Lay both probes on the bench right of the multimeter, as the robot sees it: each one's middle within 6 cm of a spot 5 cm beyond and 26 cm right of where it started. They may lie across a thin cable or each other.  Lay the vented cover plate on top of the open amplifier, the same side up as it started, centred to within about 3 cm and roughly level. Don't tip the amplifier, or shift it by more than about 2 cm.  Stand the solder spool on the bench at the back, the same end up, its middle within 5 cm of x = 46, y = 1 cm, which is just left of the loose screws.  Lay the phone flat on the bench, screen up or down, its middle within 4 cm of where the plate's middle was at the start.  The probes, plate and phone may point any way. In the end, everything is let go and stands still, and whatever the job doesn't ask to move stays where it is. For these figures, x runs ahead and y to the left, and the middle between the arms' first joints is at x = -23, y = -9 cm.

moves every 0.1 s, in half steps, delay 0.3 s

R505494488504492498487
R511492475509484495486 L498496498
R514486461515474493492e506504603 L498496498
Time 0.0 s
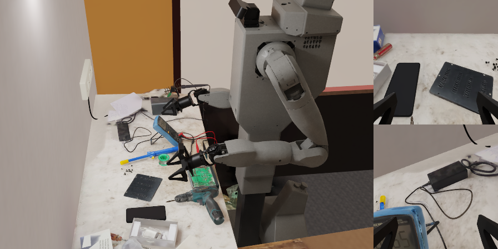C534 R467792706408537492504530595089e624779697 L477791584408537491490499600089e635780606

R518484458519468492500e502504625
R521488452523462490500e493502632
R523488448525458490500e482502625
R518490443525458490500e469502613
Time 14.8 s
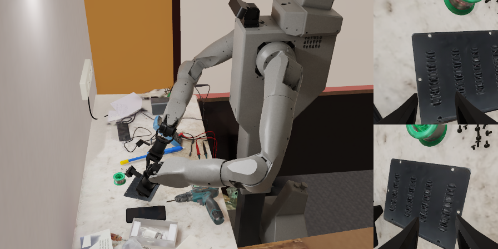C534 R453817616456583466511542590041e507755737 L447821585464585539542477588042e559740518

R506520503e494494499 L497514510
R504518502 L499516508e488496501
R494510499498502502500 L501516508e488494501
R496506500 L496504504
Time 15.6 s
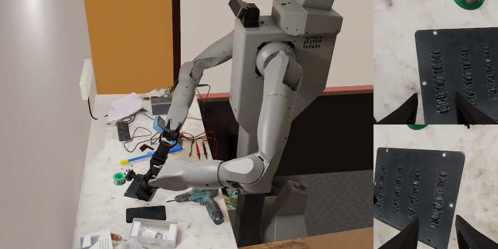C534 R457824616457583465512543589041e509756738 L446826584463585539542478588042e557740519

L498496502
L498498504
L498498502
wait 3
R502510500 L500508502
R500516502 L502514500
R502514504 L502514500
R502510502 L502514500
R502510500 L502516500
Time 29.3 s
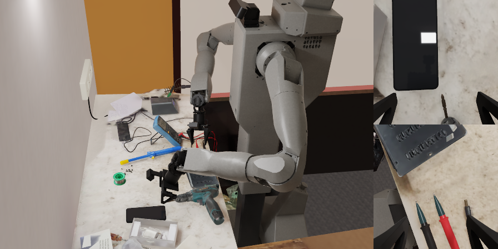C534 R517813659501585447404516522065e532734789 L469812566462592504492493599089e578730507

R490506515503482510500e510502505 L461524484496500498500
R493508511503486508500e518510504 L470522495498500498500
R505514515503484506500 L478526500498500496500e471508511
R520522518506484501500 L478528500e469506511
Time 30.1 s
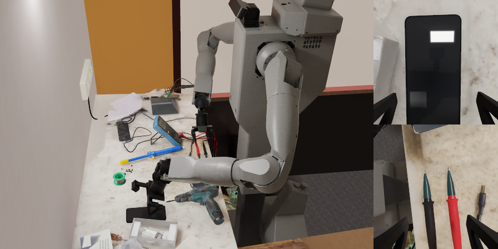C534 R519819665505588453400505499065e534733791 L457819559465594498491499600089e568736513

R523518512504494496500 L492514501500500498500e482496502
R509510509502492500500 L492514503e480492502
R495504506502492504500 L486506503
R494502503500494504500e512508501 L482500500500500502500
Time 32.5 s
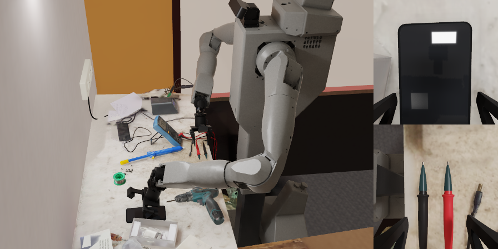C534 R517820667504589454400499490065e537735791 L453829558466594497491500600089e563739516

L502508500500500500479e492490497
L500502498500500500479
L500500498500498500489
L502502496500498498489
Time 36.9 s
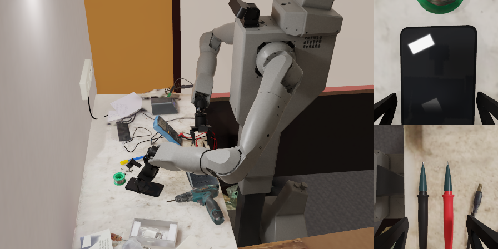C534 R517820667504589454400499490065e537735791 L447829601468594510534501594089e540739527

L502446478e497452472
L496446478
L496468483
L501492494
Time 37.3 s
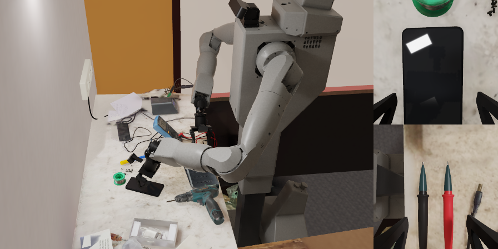C534 R517820667504589454400499490065e537735791 L449821602469594512534499594089e540735524

L504502496
L506504499
L504504498
L504504498
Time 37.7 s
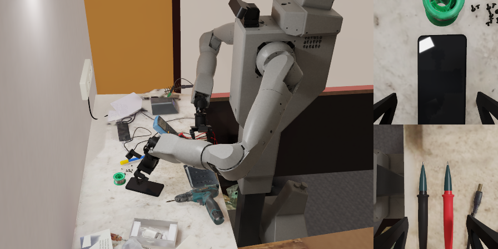C534 R517820667504589454400499490065e537735791 L447814599466593511533500594089e540731521

L504504498
hold
hold
hold
R502520498
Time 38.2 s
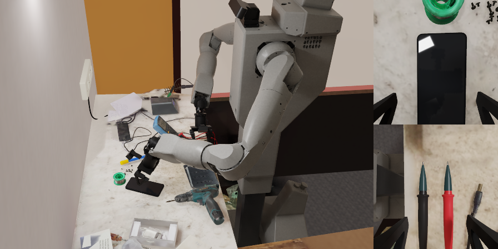C534 R517820667504589454400499490065e537736791 L448815599467594511534501594089e540731521

R504542496
R504546496
R511538495
R506522497e515522493
R502516498e517520496
R508512499502500498460
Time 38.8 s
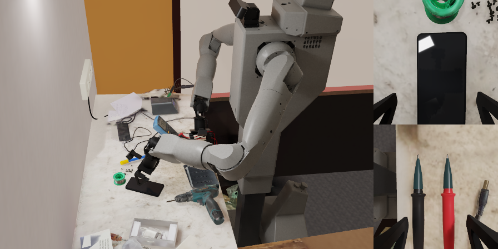C534 R517827667505589454400500490065e537738790 L448815599467594511534501594089e540731521

R512508499502498498460
R504502496500500500464
R502500498500500500484
R504500500500500500492
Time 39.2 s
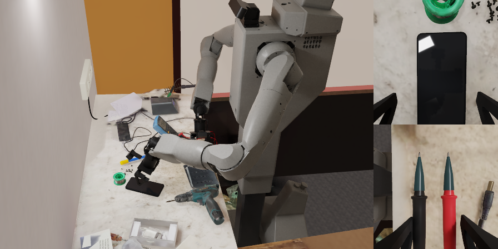C534 R517829667504589454400499491042e539740789 L448815599467594511534501594089e540731521

R502502500500500500492
R502500500500500500492
R501474506
R501450514
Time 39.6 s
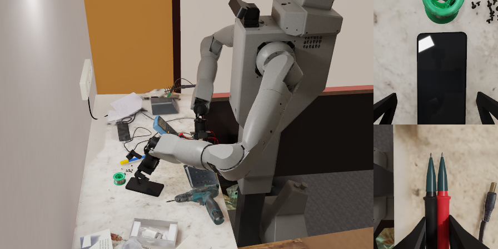C534 R517829666504589454400499490024e539739790 L448815599467594511534501594089e540731521

R498434522
R489432527
R486458519
R491484507
R496496502
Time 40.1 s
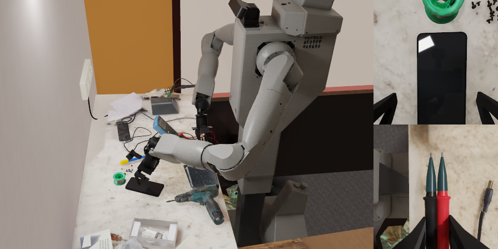C534 R519821669505589454401501490024e540736792 L448815599467594511534501594089e540731521

hold
R493498525 L508488483501496506500
R489498551 L515476465503492510500
R483498575 L523470446503488514500
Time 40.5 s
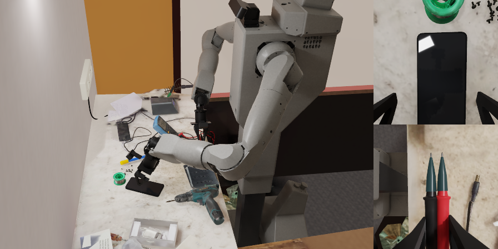C534 R517817670504589454400499490024e541732795 L448815599467594511534501594089e541731521

R480500584 L522466438502486516500
R480500576 L520466442502486516500
R482500577 L523466446502488516500
R480498576 L525466446502488516500
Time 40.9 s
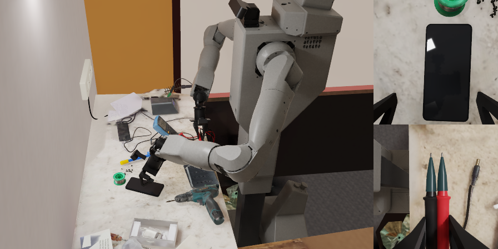C534 R516816681505588454401500490024e545726800 L453810591459591511528501596089e549727515

R480498576 L525466446503488514500
R478500580 L524466442503488514500
R478500580 L522464444502488516500
R478502578 L521464448502488516500
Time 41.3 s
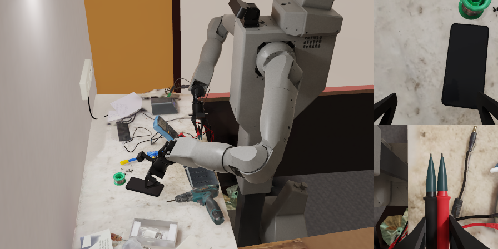C534 R514817693505588454401500490024e550718806 L457805583450586509520501598089e559722508

R472504576 L518472456503490514500
R469504573 L516476463503492510500
R467506571 L513478471503494508500
R463508569 L506484484501496506500
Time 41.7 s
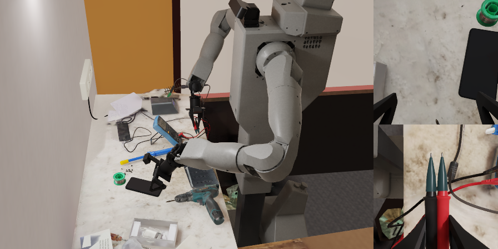C534 R511817707505589454401500490024e556710810 L462798572441580506512502599089e570715503

R457510566 L498492496
R454512562 L496496502
R461528550 L495496506
R468542539 L495496506
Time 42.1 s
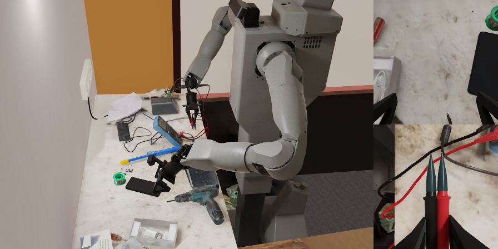C534 R506820720506589454401501490024e559706811 L464795566437578504507501600089e576711500

R484542521 L495496506
R494534499e497530492 L496498504
R503518492498498500521e503522494 L498498504
R508512497498498498521
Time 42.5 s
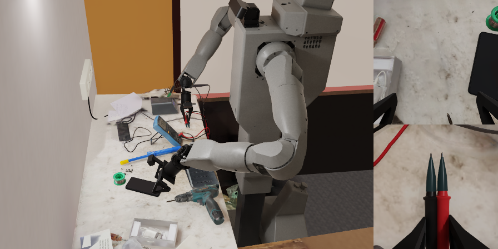C534 R498825730504589455400500491024e558706811 L464795566437578504507501600089e576711500

R514512501500500498515
R510508503
hold
hold
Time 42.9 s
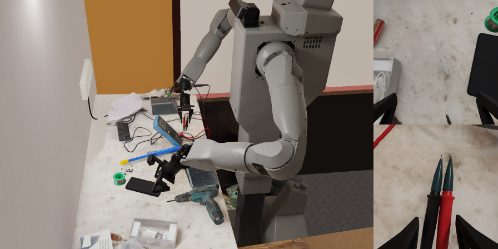C534 R498828729504589454400499490042e558710810 L464795567437577504508501600089e576712501

hold
R500476500500500500540
R498450500500500500540
R496434504500500500533
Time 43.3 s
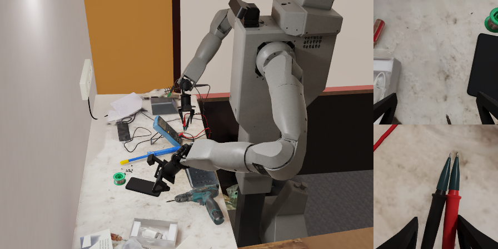C534 R499829730504589455400500490043e558709810 L464795567437577504508501600089e576712501

R495436512502500500514
R493444511502500502506
R497454506
R498474504
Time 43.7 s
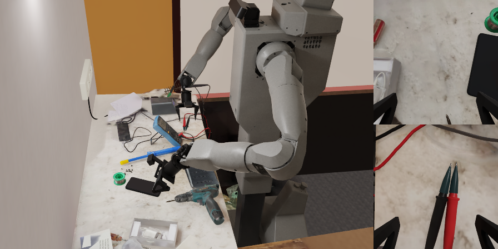C534 R499819730505589454401500490088e560705812 L464795567437577504508501600089e576712501

R498478504
R498476502
R498474502
R496478504
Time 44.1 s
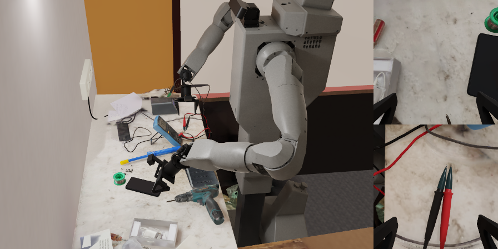C534 R499813730505589455401500489089e562700813 L464795567437577504508501600089e576712501

R496480504
R498482504
R496480504
R498484502
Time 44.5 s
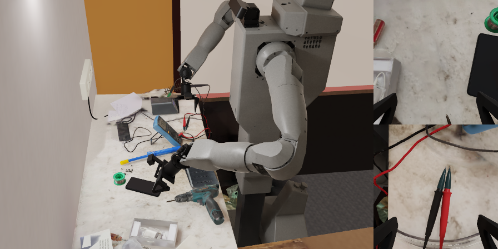C534 R499810730505589455401500489089e563698813 L464795567437577504508501600089e576712501

R496488502
R498494502
R498496502
R498496500
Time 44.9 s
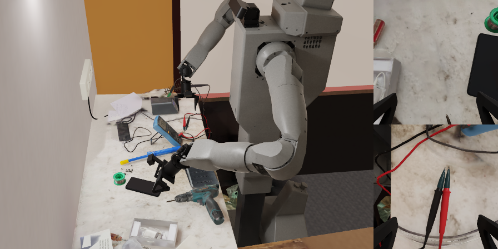C534 R499807731505589455401500489089e564697814 L464795567437577504508501600089e576712501

R498496500
hold
hold
hold
hold
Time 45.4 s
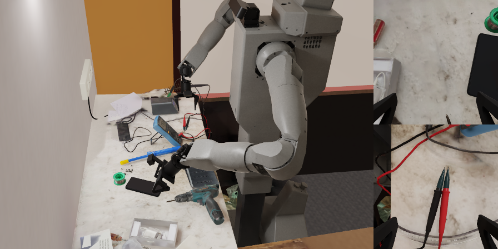C534 R499807731505589455401500490089e564697814 L464795567437577504508501600089e576712501

hold
hold
hold
hold
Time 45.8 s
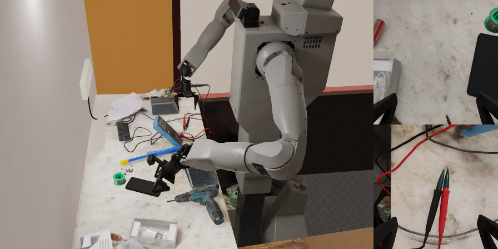C534 R499807731505589455401500490089e564697814 L464795567437577504508501600089e576712501

hold
hold
hold
hold
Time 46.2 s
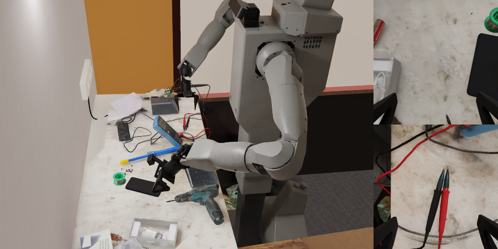C534 R499807731505589455401500490089e564697814 L464795567437577504508501600089e576712501

hold
hold
hold
hold
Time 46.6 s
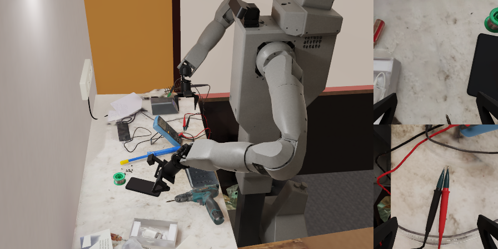C534 R499807731505589455401500490089e564697814 L464795567437577504508501600089e576712501

done
